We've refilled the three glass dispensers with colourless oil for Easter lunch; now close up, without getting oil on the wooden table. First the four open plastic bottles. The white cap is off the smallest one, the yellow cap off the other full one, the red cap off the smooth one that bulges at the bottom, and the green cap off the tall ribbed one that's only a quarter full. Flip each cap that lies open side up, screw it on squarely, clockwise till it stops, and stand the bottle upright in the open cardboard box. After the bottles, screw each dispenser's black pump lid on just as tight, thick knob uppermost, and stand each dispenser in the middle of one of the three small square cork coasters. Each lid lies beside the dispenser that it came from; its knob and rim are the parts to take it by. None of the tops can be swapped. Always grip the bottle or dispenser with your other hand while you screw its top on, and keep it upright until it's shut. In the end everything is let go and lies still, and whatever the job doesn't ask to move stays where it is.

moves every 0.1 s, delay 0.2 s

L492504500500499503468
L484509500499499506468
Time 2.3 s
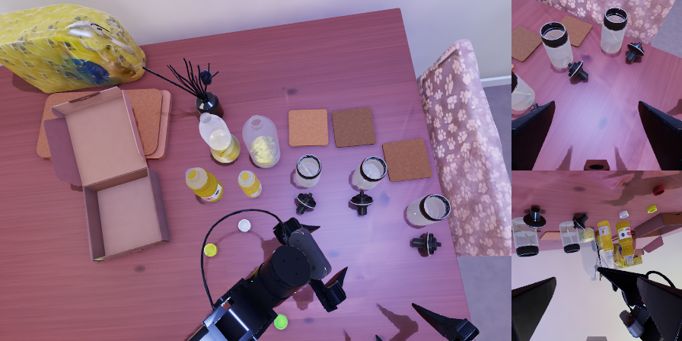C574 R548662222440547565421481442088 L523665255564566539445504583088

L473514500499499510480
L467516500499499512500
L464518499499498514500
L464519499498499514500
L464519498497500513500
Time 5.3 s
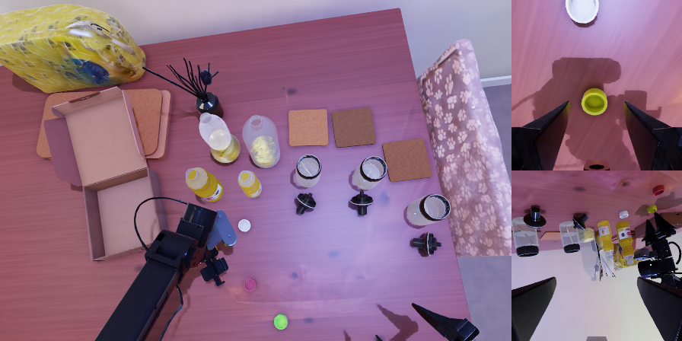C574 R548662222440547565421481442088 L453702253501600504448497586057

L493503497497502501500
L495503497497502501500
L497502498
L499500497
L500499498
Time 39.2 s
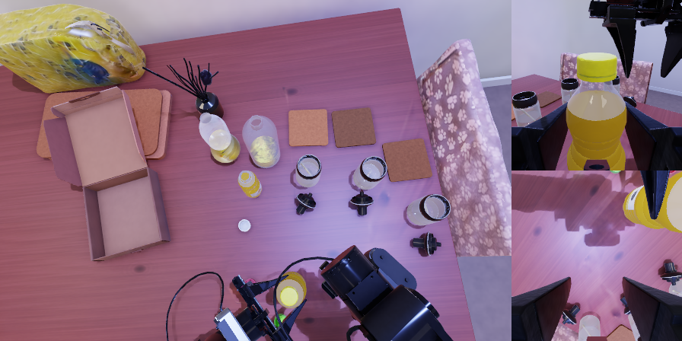C574 R531662232495600499429498570056 L505663237577497563437502577053

R509501508 L465493515499490500490
R507500506 L475496511499492500490
R507500506502499499500 L476498511498492501490
R507501506501500499500 L471498512498491501490
R508501507 L464495516499489500490
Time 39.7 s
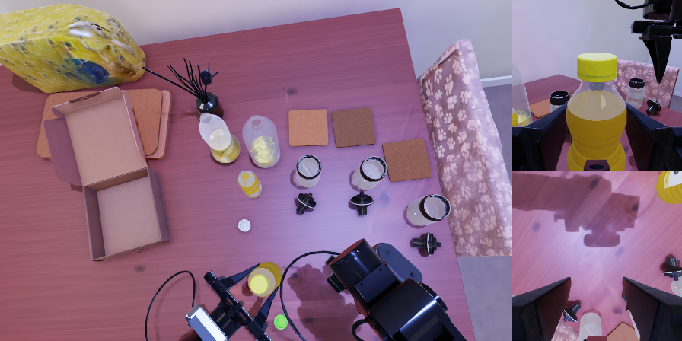C574 R533662234495600499430497571056 L491659242569498572428502569053

R506501505 L475497511499492500490
R505502505502499499500 L476498510499492501490
R505503505502500499500 L471497512499490501490
R506502507 L464495516499487500490
R505500506 L474497512499491500490
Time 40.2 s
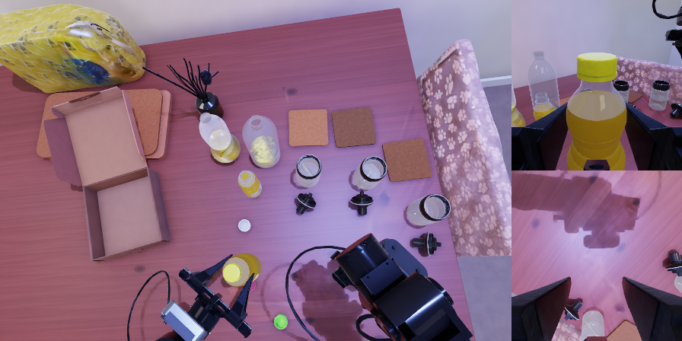C574 R535663236495600499431498572056 L478657247558497581419502558053

R505501505502500499500 L475497511499491500490
R505502505501501499500 L471494513499490500490
R506502505 L465492516500488500490
R504501504 L475493512500491500490
R503501504502501499500 L475494511500491500490
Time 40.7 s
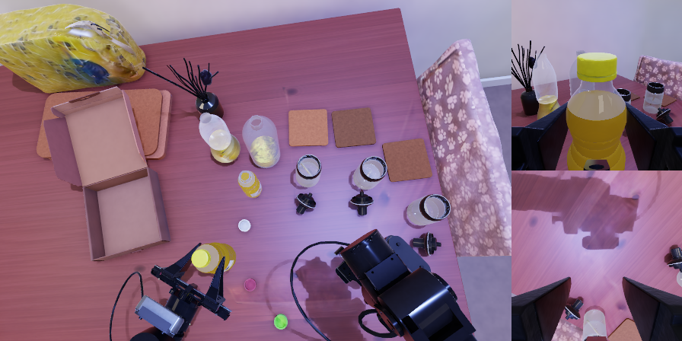C574 R537664237495600499433497574056 L461655254540499592408502540053

R503502504 L471493513500490500490
R504502504502502499500 L464491516501488500490
R504500504 L475492512501492500490
R504499504502501499500 L475493512500492500490
R505500504501502499500 L472492514500491500490
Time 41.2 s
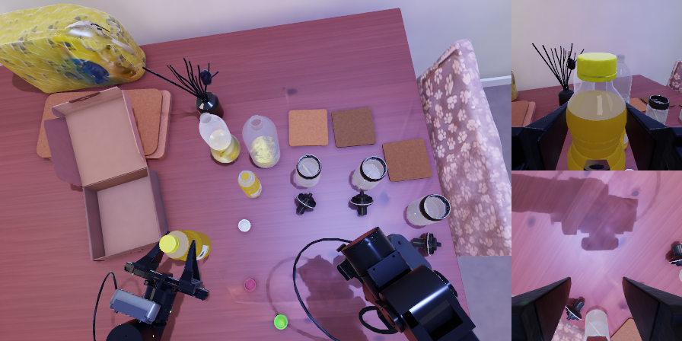C574 R537665238495600499435497576056 L447653259525499597403502525053

R505500504 L465492516501489500490
R504500503502501499500 L475494511501492500490
R503500503502501499500 L475493511501492500490
R503499504502502499500 L471490514501491500490
R503499504502503499500 L464490517502489500490
